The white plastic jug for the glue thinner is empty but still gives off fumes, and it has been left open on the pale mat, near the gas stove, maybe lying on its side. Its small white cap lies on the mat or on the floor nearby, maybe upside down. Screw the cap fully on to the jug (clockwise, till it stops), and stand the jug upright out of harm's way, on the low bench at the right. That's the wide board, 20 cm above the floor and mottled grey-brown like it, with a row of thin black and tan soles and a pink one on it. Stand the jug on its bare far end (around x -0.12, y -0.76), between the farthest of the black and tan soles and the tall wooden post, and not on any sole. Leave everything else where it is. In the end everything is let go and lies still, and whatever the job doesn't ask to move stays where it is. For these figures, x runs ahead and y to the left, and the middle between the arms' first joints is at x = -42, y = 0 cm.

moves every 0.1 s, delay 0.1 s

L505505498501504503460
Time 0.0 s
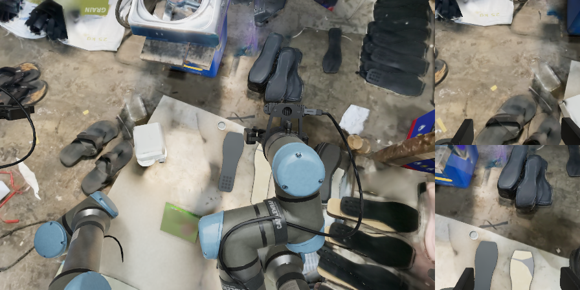C577 R532674302503587549600501492088 L353674321505588548599500489088

L509510496501508505460
L521523491503519512460
L529531487504526517466
L537539484505532521482
L538540483505533522491
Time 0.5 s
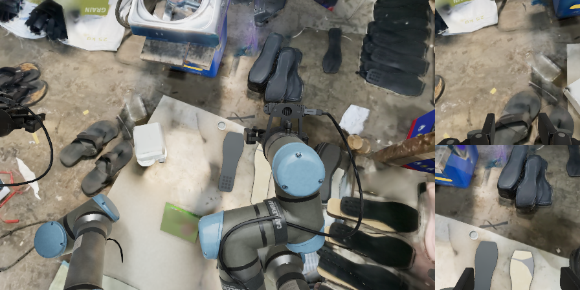C577 R532674302503587549600501492088 L362684317503586550590520461039

L538541483505533523500
L539541483505533524500
L539541483504532524500
L539541483504533524500
L538541483503532525500
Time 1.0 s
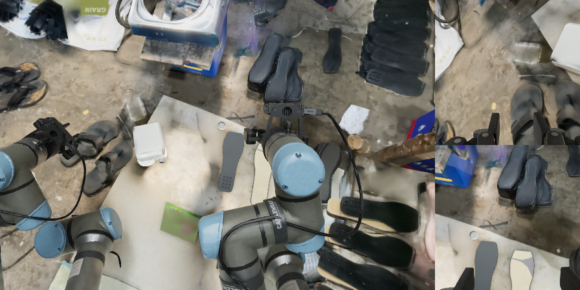C577 R532674302503587549600501492088 L380703310499583556546550427038

L538541483503532525500
L539541483503531526500
L538542483503532526500
L539542483502531526500
L538542483501531527500
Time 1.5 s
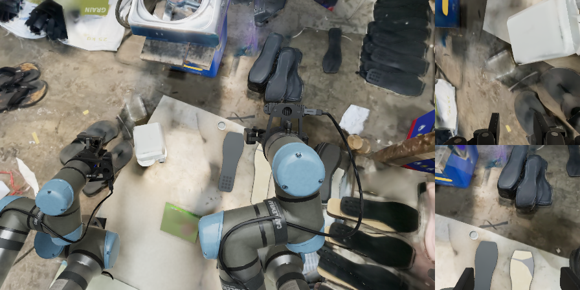C577 R532674302503587549600501492088 L398722302495579561482560422038

L539541483501530527500
L538542483501530528500
L538542483501529528500
L538542483501529528500
L538542483500529529500
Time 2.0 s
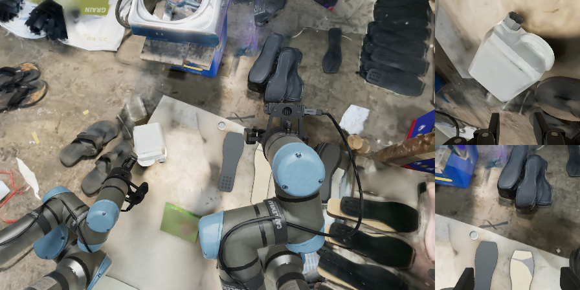C577 R532674302503587549600501492088 L415741295491575566427540444038

L538542483500529529500
L535538485500526527500
L532533486500523524500
L523522491499515517500
L516515494499511511500
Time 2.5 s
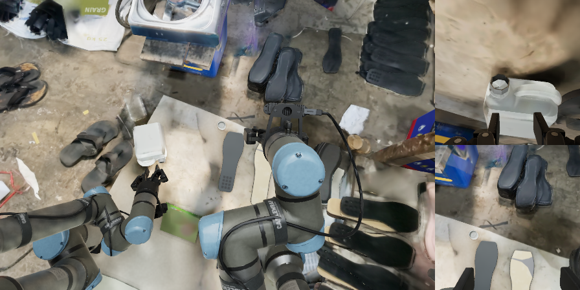C577 R532674302503587549600501492088 L430757288487571569402504478038

L506506498500504504500
L503503499500502502500
hold
hold
hold
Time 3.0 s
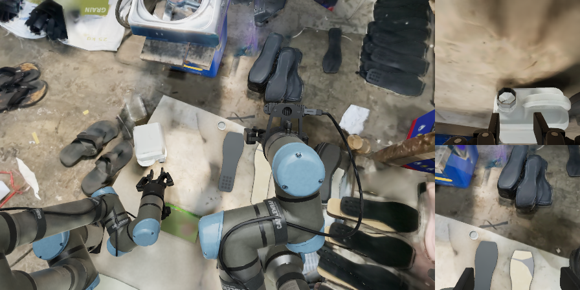C577 R532674302503587549600501492088 L432759288487571569402500482038

hold
L502506504
L503512508
L505522514500498500500
L506526516
L505526517
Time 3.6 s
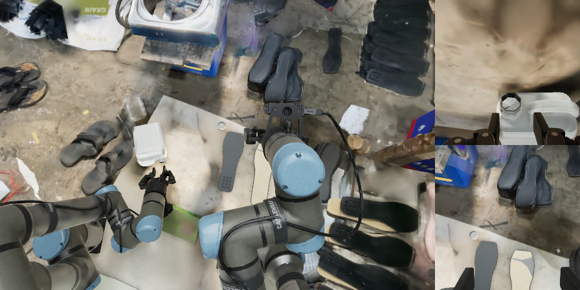C577 R532674302503587549600501492088 L434765292486571569402500480038

L502522516500499500500
L499518515
L497516514
L497512510
L498508508
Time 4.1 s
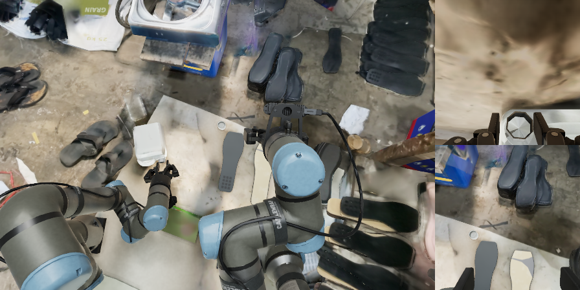C577 R532674302503587549600501492088 L433773298486571569402500479038

L499504504
L500502502
L499501500500500501462
L499501499500500501462
L498501499500500500462
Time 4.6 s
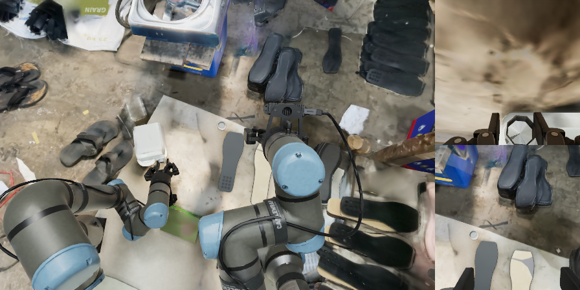C577 R532674302503587549600501492088 L433774299485571569402500479030

L498501499500500500470
L498501499500500500470
L498501500500500501470
L501490497494500499490
L505479495487500498490
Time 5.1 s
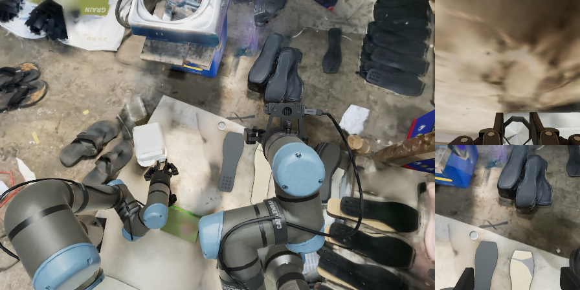C577 R532674302503587549600501492088 L433774299485572568402499480030

L510467494481500496490
L512464496479500495490
L512461499476500494490
L513459502473499494490
L513459506471500494490
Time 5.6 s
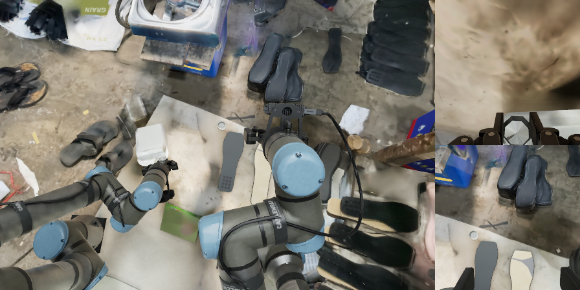C577 R532674302503587549600501492088 L437759297491592538402499480030

L513460509470500493490
L512464513469500493490
L512466516469499493490
L511472520469500493490
L510477522469500493490
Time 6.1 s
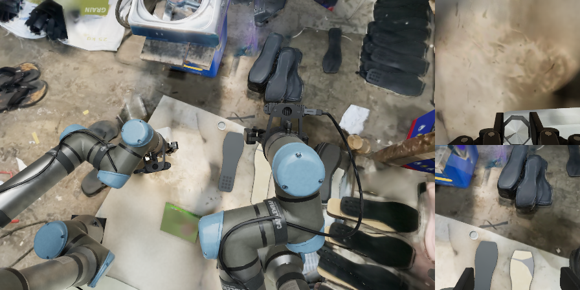C577 R532674302503587549600501492088 L443742302502599490402500479029

L509484523470500494490
L509487523471500494490
L508493523474500495490
L507496522476500495490
L506500519479500496490
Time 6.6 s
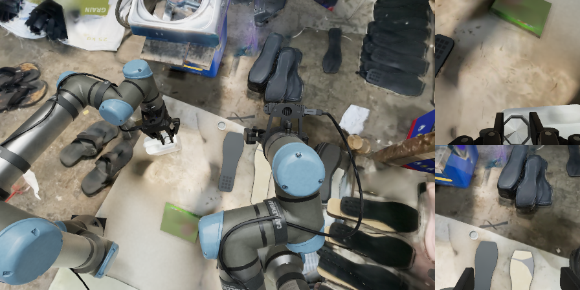C577 R532674302503587549600501492088 L447737312510585448402499479029

L505501517481500496490
L503502510489500497490
L501501505496500499490
hold
hold
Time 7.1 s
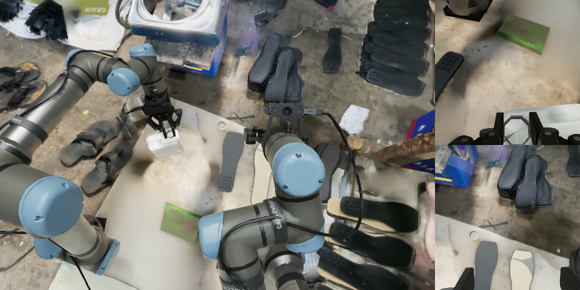C577 R532674302503587549600501492088 L448738317513575435402500480029

hold
hold
L501500500500500500514
L502500500500500500509
L501495504500500500509
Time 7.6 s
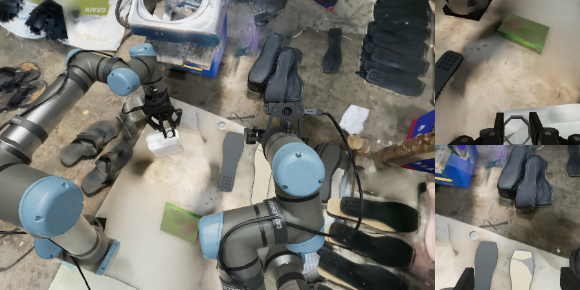C577 R532674302503587549600501492088 L448738317513575435402500480033

L501491508500500500505
L498483517
L496478522
L513495524507495505518
L531516521513490510518
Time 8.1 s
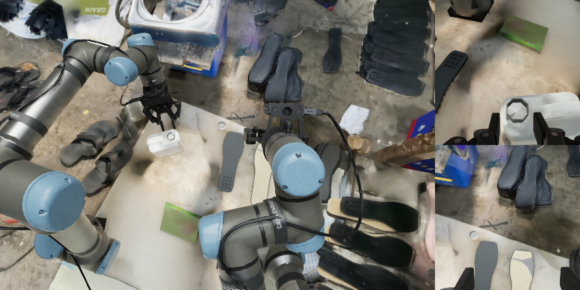C577 R532674302503587549600501492088 L448731324513576437402499478038

L548536518519486514518
L550540517520485514506
L553544516521484513500
L553544517521483512500
L553544517521482510500
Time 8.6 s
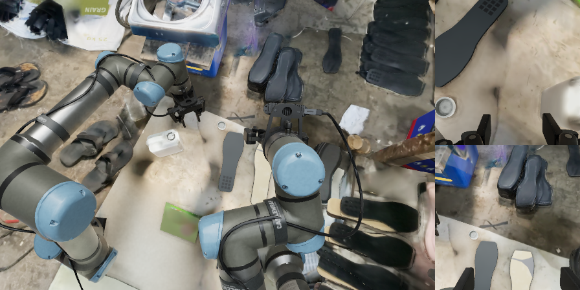C577 R532674302503587549600501492088 L472748333507594467412490454056

L552544517522482509500
L546539514520484507500
L540534512517486506500
L527522509511490503500
L518515506508493502500
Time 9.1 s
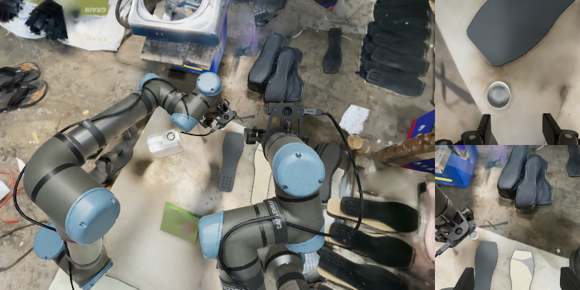C577 R532674302503587549600501492087 L492764340501600497427498432056

L507507503503497501500
L503504501
hold
hold
hold
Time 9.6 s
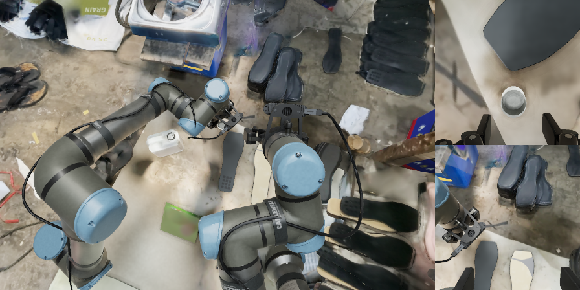C577 R532674302503587549600501492087 L494766340500600500429500430056

L502511498500493500500
L505520496500485500500
L505527496500484500500
L503527497500490500500
L501521499500496500500
L501515499
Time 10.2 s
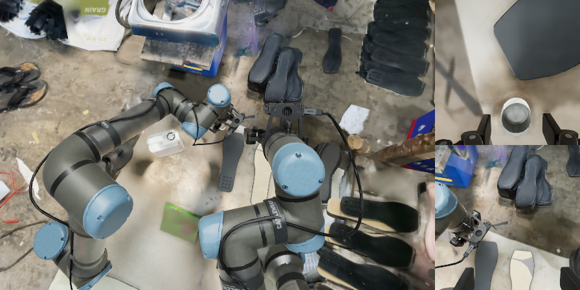C577 R532674302503587549600501492087 L495776339500600500441500419056

L501507499
L500503499
L500501499500500500460
L500501499500500500460
L500500499500500500460
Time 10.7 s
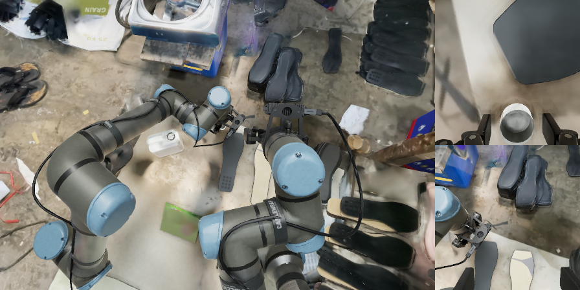C577 R532674302503587549600501492087 L495778339500600500442500419040

L500500499500500500460
R491503502501501503468 L500500499500500500465
R482505503502502505468 L500500499500500500465
R460511507505504512470 L500490499500501501465
R445515509507506517486 L500481499
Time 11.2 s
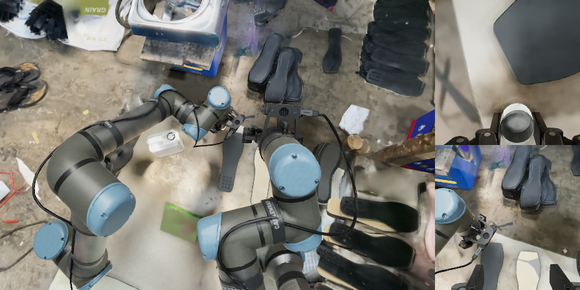C577 R526675303499586551599507490056 L495777339500600500442500419035

R432518511508507522500 L496460499497501497490
R429518510507508523500 L491446498495500494490
R428516510506507523500 L476436494487501486490
R428515509506507523500 L465437489482502482490
R429513508505506524500 L456437487478503477490
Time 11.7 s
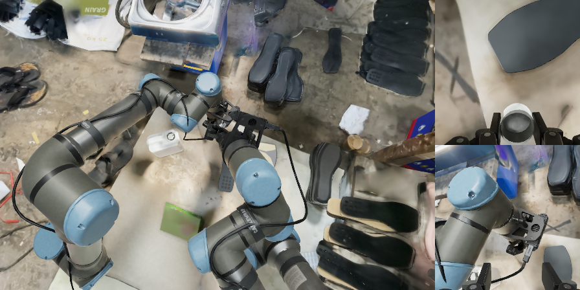C577 R494683308476576561589543481056 L488755337513598485440496420035

R429513506504506525500 L457436487478503477490
R431511505503505525500 L456437487478503476490
R431511504502504524500 L456437487478502476490
R432509503501503524500 L454441486477502475490
R432508502501503525500 L453444487477502474490
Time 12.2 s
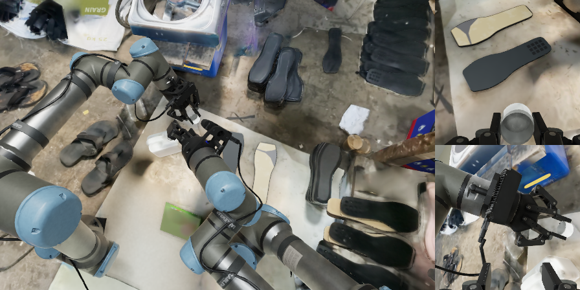C577 R462688310455559567564574478056 L468727329546575452435492425035

R433507500500502525500 L452449488477502473490
R434507499500502525500 L451453487477501473490
R441506498499501522500 L449459487476501472490
R447505498498500520500 L447463487475501470490
R464503499498500514500 L445468487474501469490
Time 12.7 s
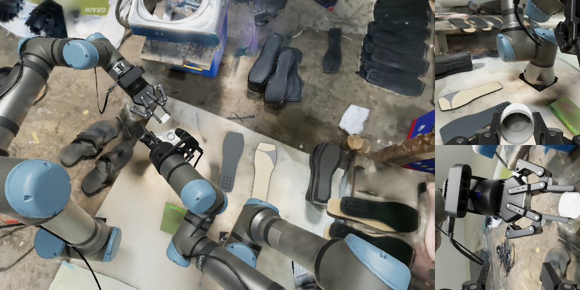C577 R433690309438539568532592476056 L445707323567526431429494429035

R476503499499500509500 L444471487474500469490
R491501499500500504500 L448476488476499472490
R496501499 L453478489478499475490
L467485492485500483490
L477490495490500488490
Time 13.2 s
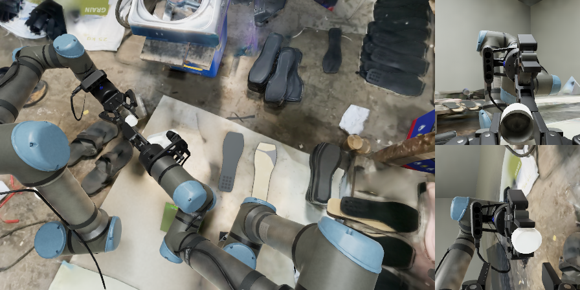C577 R427691309434534567524594476056 L423695317567471431428499430035

L490496498496500495490
L496498499498499498490
hold
hold
hold
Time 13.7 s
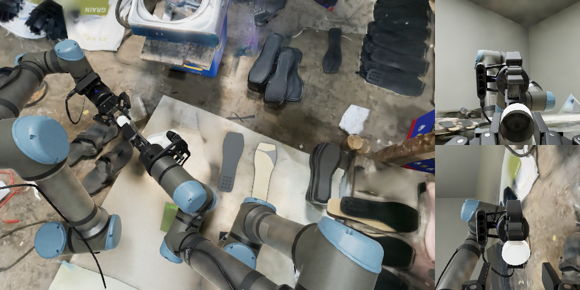C577 R427691309434534567524594476056 L421694316566466433429500430035

hold
R494504508500500500492
R487508515500500500492
R482510520500500500492
R482509519
R487506514
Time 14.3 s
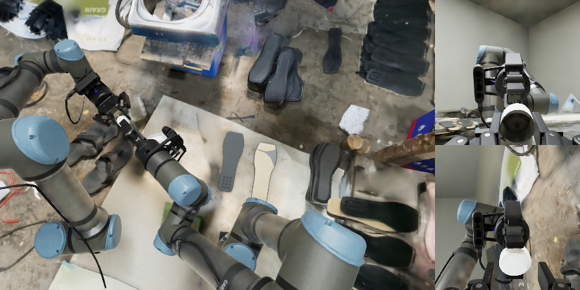C577 R422694315434534567524594475048 L421694316566466433429500430035

R491504510
R497501504
R498500502
hold
hold
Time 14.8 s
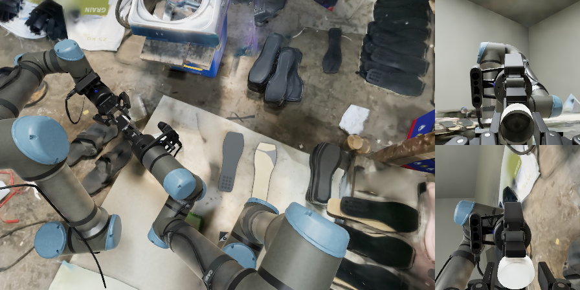C577 R420695317434534567524594475048 L421694316566466433429500430035

R500499500500500500460
R500499501500500500460
R500499500500500500460
R500499500500500500464
R500499500500500500464
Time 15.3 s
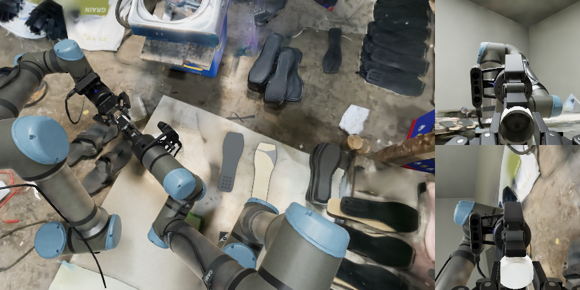C577 R420695317435534567524594475036 L420694316566466433429500430035

R500500500500500500464
L500500500500500500520
L499500501500500500520
L499501501500500500520
L499501501500500500515
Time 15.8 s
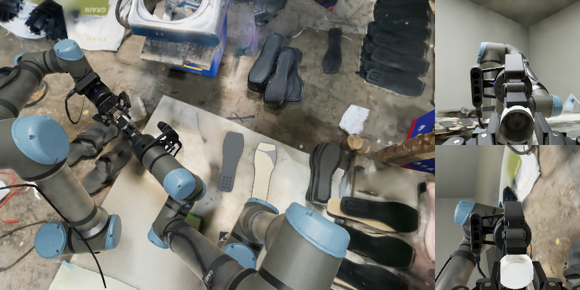C577 R420695317434534567524594475036 L420694316566466433429500430053

R504498496 L493505508
R509496492 L486508514
R515498489503497492490 L483519516502496506532
R518502490506494484490 L484528511504491512532
R519510495510487471490 L492538500507483522532
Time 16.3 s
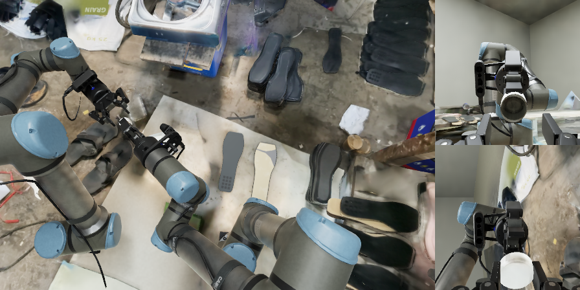C577 R424694314435538566533592480036 L415700321571472435432497427067

R518515500512484465490 L499542491508478528520
R517518504513479461490 L504544485509474531507
R516518503512478462490 L503545485509474530500
R517518504511475462490 L502545485509473529500
R517518503510473463490 L502545485509473530500
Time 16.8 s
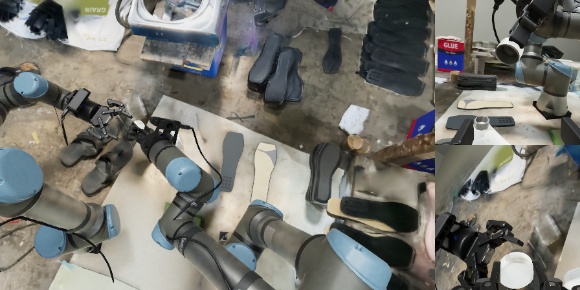C577 R432702315445561557580559514036 L416721316593518467469485406087

R517518504509471465490 L502544486509472529500
R517518503507470466490 L502544486509472528500
R517518503506468468490 L501540487508474524500
R517518503505466469490 L501536488507476522500
R517519504504464471490 L500526491505483515500
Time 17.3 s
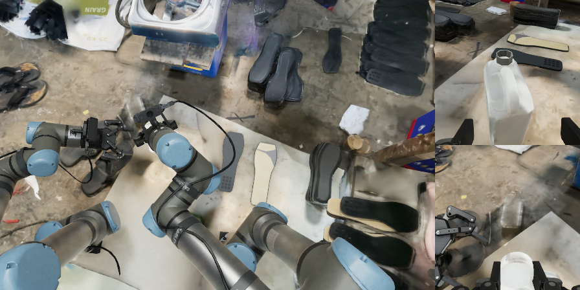C577 R440710316459581542580510560036 L416740310581558510515495401087

R517518504503463471490 L501518493503488510500
R517518503501462473490 L500508497501495504500
R517518503499461474490 L501503498
R517518503497461477490
R517518503496460478490
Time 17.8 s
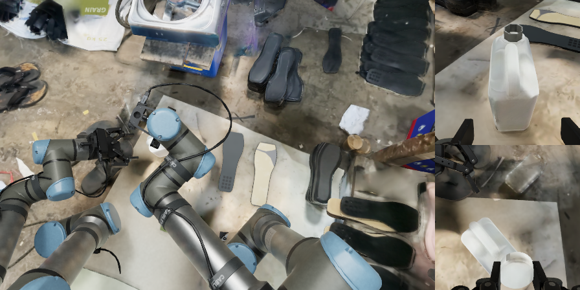C577 R447718318477595523529484594036 L416744308574564520526500403087

R517518503494459480490
R518518504493458481490
R516516503492462485490
R514515503492466488490
R510510502493476492490
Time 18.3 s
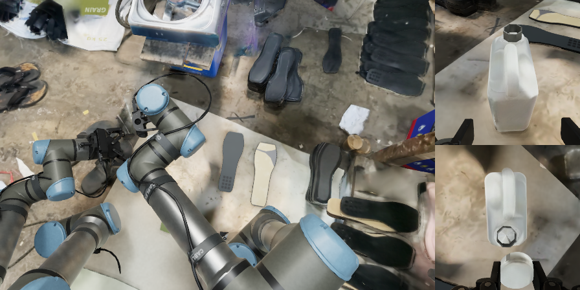C577 R455725319496600504465494593036 L417744308574564520526500403087

R507507502495484494490
R503503500498493498490
R502502500
hold
hold
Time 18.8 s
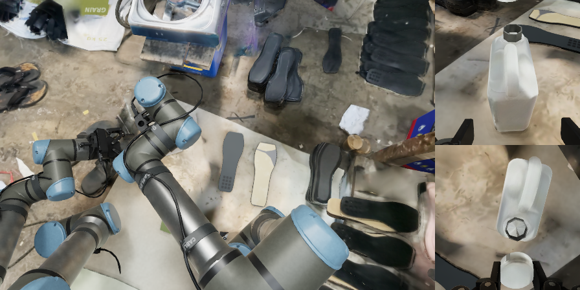C577 R456727320500600500452500588036 L417744308574564520526500403087

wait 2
L507506502500498500500
L514511505500496500500
L522518506500497500500
L524520507
L525522506
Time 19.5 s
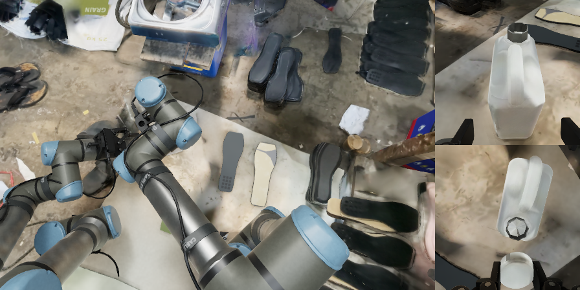C577 R457727320500600500452500588036 L423749311573565522529500404087

L524522506
L519517504
L514513503
L506506501
L502503500
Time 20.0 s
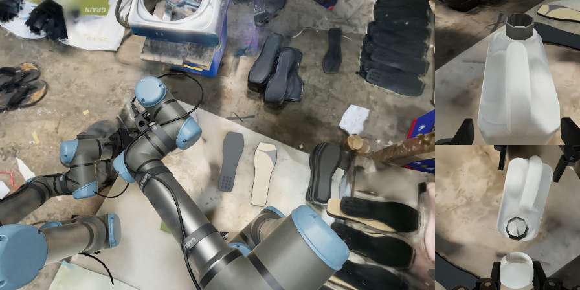C577 R457727320500600500452500588036 L431756313573565522529500404087

L500500500500499500460
L500500500500499500460
L500500500500500500460
L500500499500500500460
L499501500500500500460
